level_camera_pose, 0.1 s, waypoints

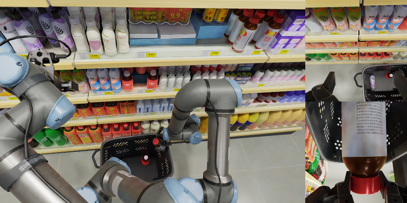R 106 1150 457, -75 60 -27, 35 2 -94, 41. L -309 571 425, -6 87 49, 99 0 11, 87. Camera 619, 6 82 56, 100 -7 0
R527788364425560473535502406041 L423643356494587549599500511087

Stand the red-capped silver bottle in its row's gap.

R535774369417554486520506402002
